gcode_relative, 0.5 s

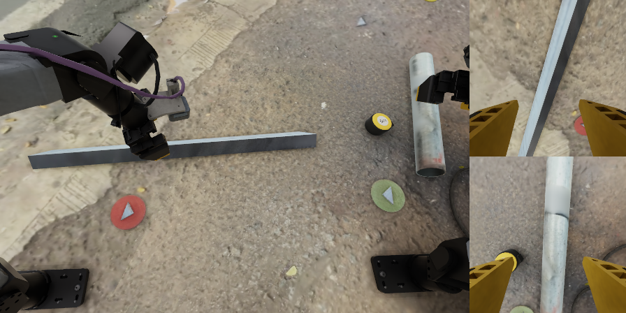R 365 -512 104, 37 -7 -93, -23 -97 -2, 93. L 305 157 86, 8 -21 -97, -94 -35 0, 81. Camera 49 2 547, 39 -3 -92, -4 -100 2

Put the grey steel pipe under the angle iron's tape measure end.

T1 G91 G1 X2.0 Y-2.0 Z-4.6 A-0.1 B0.1 C-0.2 S93.0
T2 G91 G1 X5.3 Y-35.9 Z-26.2 A0.5 B1.3 C-8.9 S79.7
